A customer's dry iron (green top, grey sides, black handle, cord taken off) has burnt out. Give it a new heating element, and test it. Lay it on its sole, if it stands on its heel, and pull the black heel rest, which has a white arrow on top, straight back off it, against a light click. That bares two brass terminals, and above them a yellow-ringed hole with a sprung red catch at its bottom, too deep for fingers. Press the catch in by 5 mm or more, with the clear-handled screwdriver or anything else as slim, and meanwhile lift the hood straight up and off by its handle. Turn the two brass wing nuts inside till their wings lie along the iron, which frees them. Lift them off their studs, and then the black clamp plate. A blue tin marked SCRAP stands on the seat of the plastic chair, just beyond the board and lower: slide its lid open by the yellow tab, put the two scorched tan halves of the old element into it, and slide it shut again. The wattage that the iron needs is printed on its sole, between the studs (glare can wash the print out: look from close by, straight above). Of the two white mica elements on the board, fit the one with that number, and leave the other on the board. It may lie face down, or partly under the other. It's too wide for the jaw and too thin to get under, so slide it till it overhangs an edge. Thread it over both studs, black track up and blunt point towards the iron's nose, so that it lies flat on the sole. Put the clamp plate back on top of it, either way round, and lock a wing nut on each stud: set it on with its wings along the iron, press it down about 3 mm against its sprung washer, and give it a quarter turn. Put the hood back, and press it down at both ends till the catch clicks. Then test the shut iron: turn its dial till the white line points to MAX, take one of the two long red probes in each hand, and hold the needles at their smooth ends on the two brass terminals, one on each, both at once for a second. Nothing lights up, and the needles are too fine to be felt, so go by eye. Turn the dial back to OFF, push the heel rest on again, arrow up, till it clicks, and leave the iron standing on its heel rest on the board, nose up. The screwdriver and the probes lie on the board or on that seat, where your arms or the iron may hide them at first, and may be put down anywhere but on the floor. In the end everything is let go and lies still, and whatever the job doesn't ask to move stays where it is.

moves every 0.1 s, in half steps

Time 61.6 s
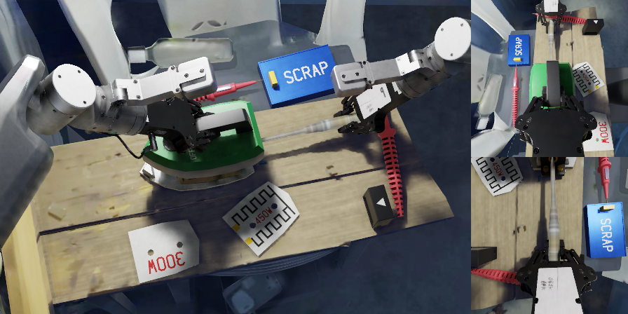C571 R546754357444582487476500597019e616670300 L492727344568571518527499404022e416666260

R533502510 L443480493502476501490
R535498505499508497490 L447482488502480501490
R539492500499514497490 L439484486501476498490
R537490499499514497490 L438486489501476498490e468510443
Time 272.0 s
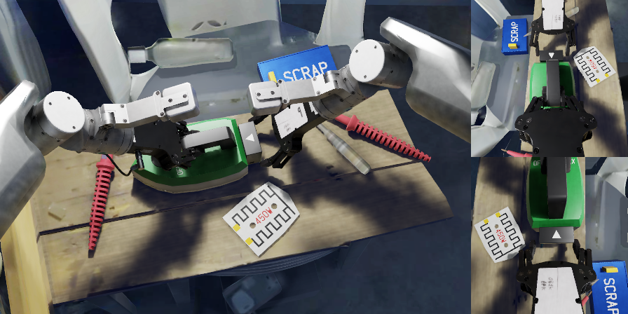C571 R513752348436575484476500597069e605670306 L487741343568571517524500403022e419657265

R535464505500504504500
R534468500500508511500
R545462489499514519500
R546472496499514515500
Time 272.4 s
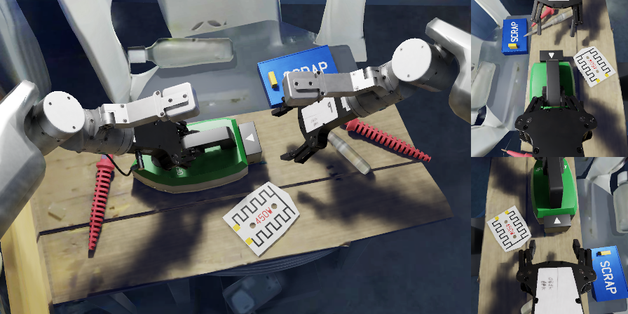C571 R521745348429570489484499599069e617668300 L487741343568571517524500403022e419656265

R547472490497512514500 L500480500
R552460487497514520500 L500458500
R569456492498520523500 L501446503502508505490
R568456489498520523500e570502432 L501440509507514509490
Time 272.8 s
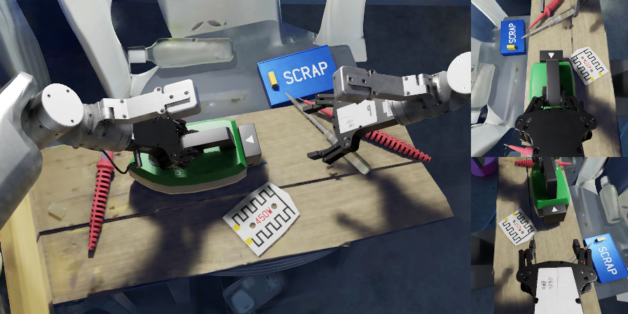C571 R532737346419559497495499600069e629667291 L487735341567573514520500402022e419653265

R555464491498514516500e553502445 L502454511511520517490
R543472493498508510500 L503470510512524519490
R521484495500504506500 L505478508512528519490
R507494498 L503478510512528519490
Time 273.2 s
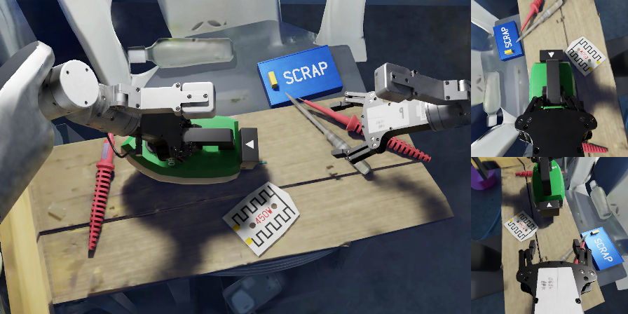C571 R539733345415553501501500600069e636667284 L487731341558581507501508400022e424647268

L500478513512526519490
L498480510513528518490e522486515
L496480509511528517490e520488514
L500480511511528517490
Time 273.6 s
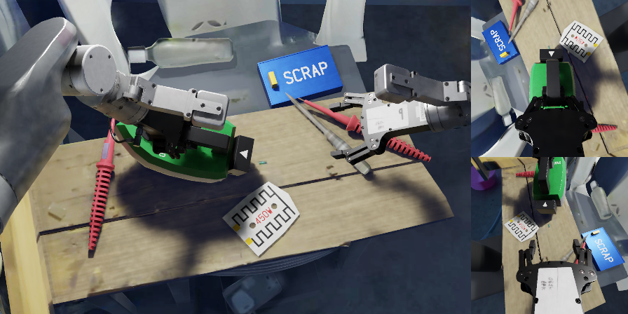C571 R539733345415553501501500600069e636667284 L486730342547589501479512403022e428644271

L500480513511528517490
L496480511511528517490
L489484511511528517490
L489484511511528517490
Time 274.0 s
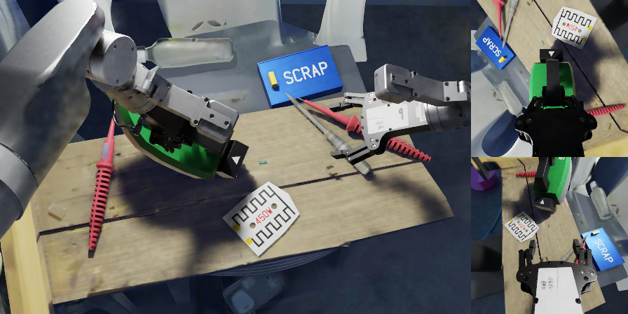C571 R539733345415553501501500600069e636667283 L485728342535594498458514411022e433641274

L485484511511530517490
L485484511511530517490
L482484513509528516490
L481486512509528516490e528474506
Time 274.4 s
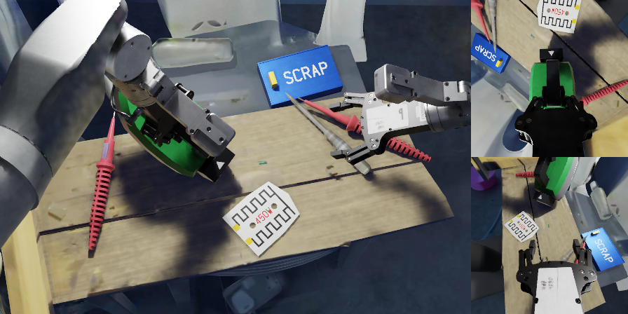C571 R539733345415553501501500600069e636667283 L482727343523597497438513423022e437638275

L478488513508528518490e526474505
L474486514510528519490
L471488515508528518490
L469488514508530518490
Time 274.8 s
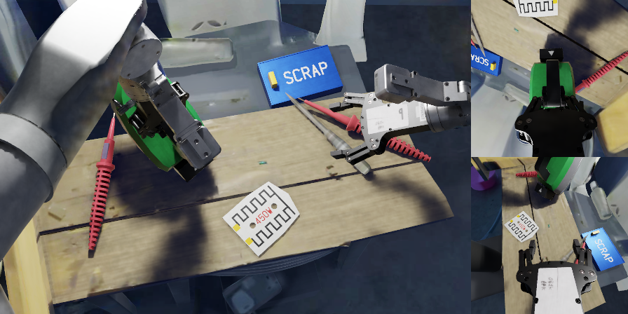C571 R539733345415553501501500600069e636667283 L476727345510600498421507439022e441635276

L467490513506530517490
L467492513506528517490
L483504500514518518490
L500512487522508517490
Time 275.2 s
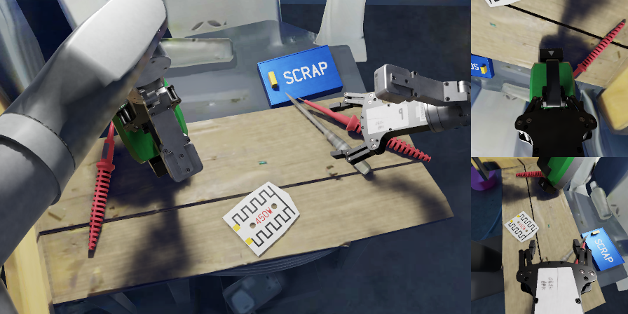C571 R539733345415553501501500600069e636667283 L472728345497600505412499453022e442632276

L512510473522504515490
L511506472525502514490e471482476
L510502474525502514490e469492480
L513506471524500511490
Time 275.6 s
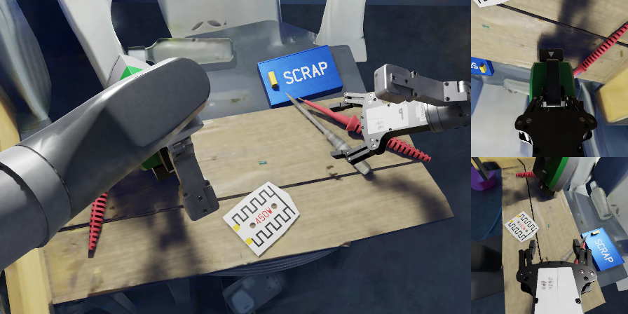C571 R539733345415553501501500600069e636667283 L474730340487596523412499453022e438628272

L515506471524500511490
L513508471523502513490
L513510471521502512490e497504501
L513512471521502512490e502512507
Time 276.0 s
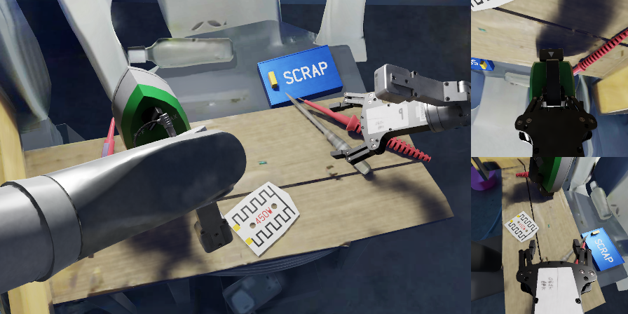C571 R539733345415553501501500600069e636667283 L477731335478589539412499453022e438627271

L515514471522500510490
L515516471521500512490
L512516473519502512490
L511516476515502510490
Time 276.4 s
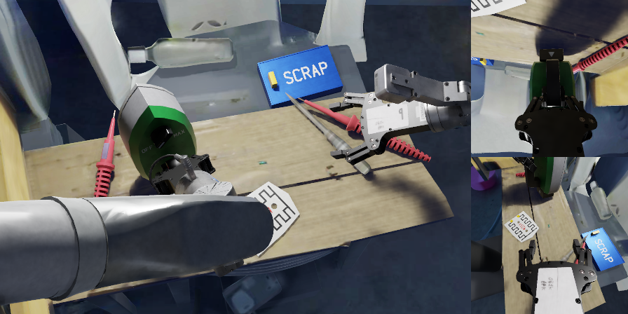C571 R539733345415553501501500600069e636667283 L479733331472580553412500453022e442628274

L506512483508500507490
L505512487507500505490e510516512
L505512487509502505490e510520512
L505512487507500505490
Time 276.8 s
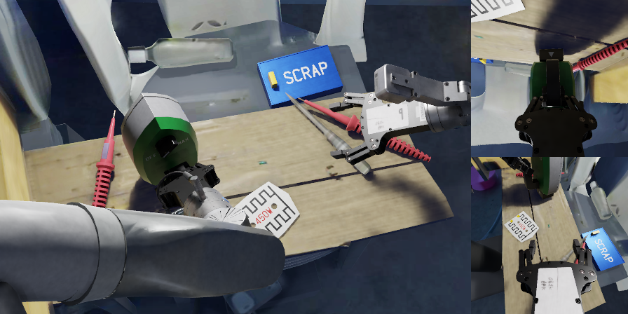C571 R539733345415553501501500600069e636667283 L480735329468575558412499453022e446630277

L505512487507500505490
L505514487509500505490
L505514487506502507490
L504510491
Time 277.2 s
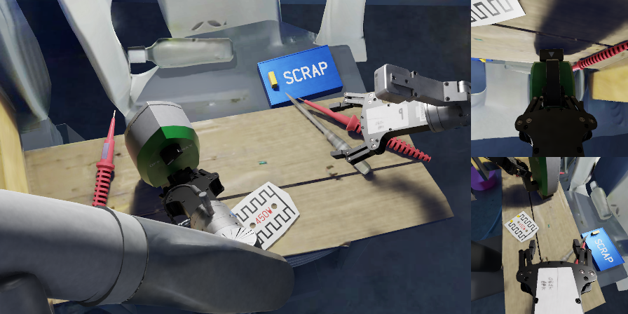C571 R539733345415553501501500600069e636667283 L481736327466570562412499453022e451632279

L500506494
L500506496
L500506496
L500504496
L500504496
L499504497
L499504497
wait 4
L498502499500500500524
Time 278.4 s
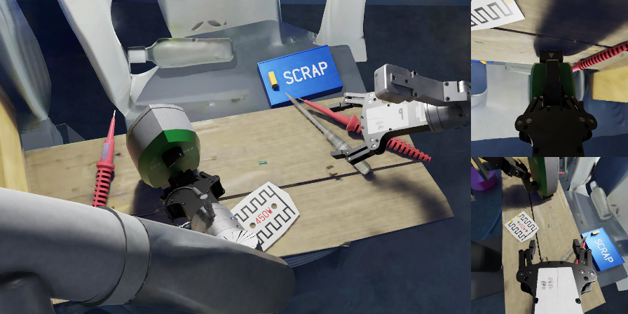C571 R539733345415553501501500600069e636667283 L482736327466570562412499453023e451632279

L498502499500500500524
L500500500500498500519
L501496503
L501496503
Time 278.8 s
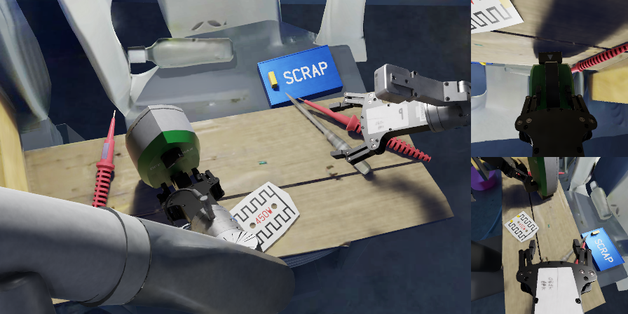C571 R539733345415553501501500600069e636667283 L482737326466571562412498453044e451632279

L501496503
L501498503
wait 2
L506486489
L513472477
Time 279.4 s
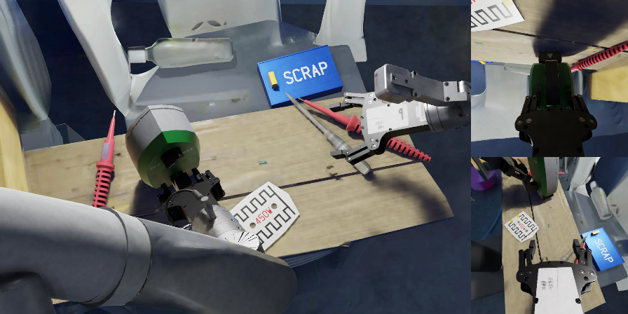C571 R539733345415553501501500600069e636667283 L482735325465571562412498452044e452631279

L522456464
L528446455
L526452460
L522460470
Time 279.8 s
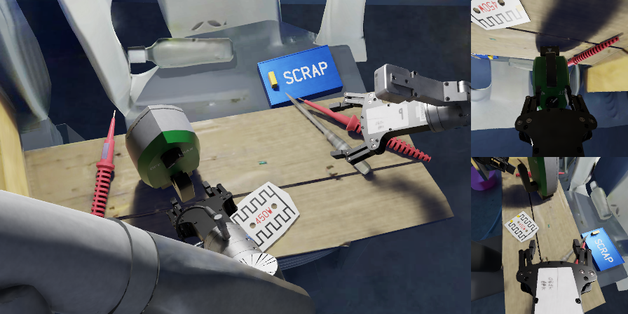C571 R539733345415553501501500600069e636667283 L486726317465571562412498452044e453625276

L510478485e515472489
L506492496e514480492
hold
hold
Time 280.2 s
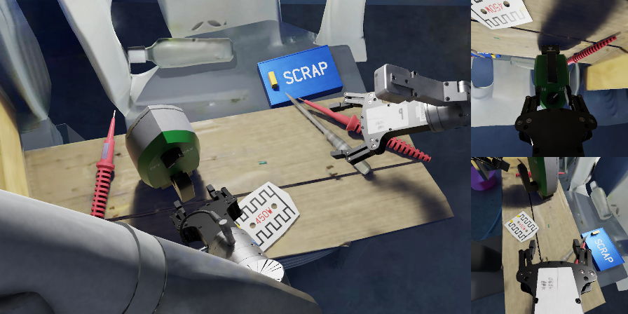C571 R539733345415553501501500600069e636667283 L488724316466571562412499453044e455622275

hold
hold
hold
hold
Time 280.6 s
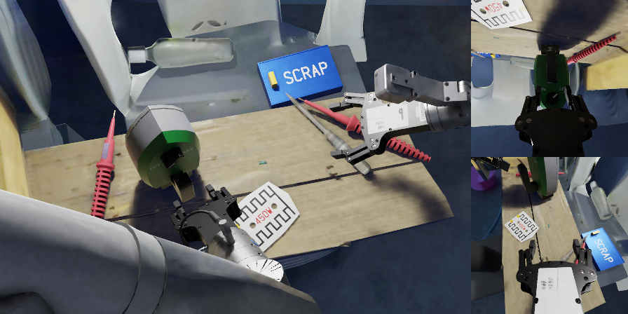C571 R539733345415553501501500600069e636667283 L488724316466571562412499453044e455622275

hold
hold
hold
hold
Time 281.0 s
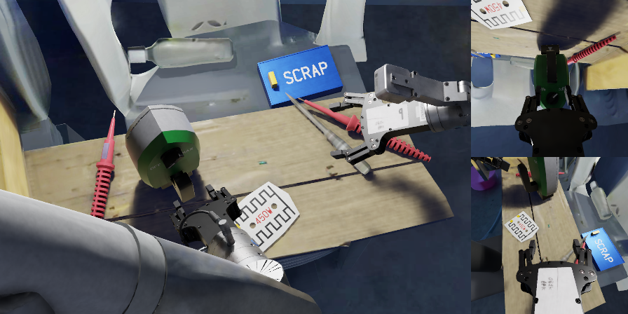C571 R539733345415553501501500600069e636667283 L488724316466571562412499453044e455622275

hold
hold
hold
hold
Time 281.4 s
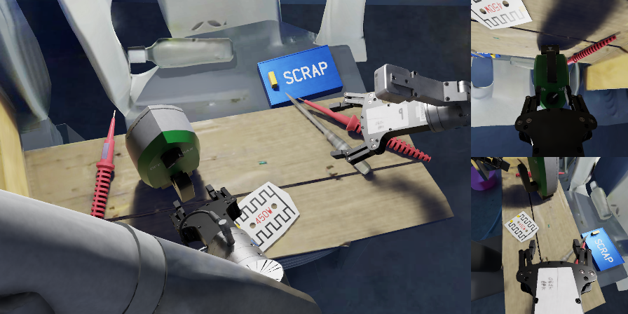C571 R539733345415553501501500600069e636667283 L488724316466571562412499453044e455622275

done
